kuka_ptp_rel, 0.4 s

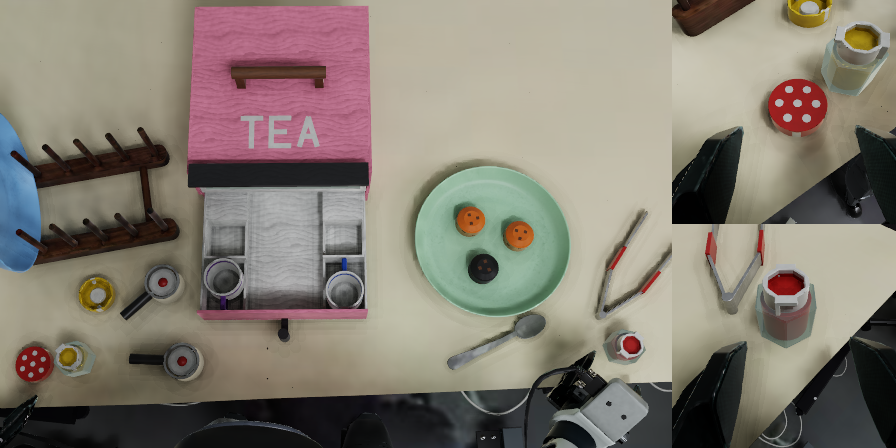R joints 23 -82 43 -19 82 -51 -52, 175 -375 28, 67 -60 -44, -67 -74 0, 57. L joints 49 52 32 1 -40 -11 -56, 133 330 37, 68 -39 -62, -50 -86 -1, 62. Camera 93 -53 930, 27 1 -96, 4 -100 0

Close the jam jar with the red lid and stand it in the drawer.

R: PTP_REL {A1 0.32, A2 0.09, A3 -0.44, A4 0.01, A5 0.04, A6 0.16, A7 0.18}
R: GRIP(58.0)
L: GRIP(61.5)
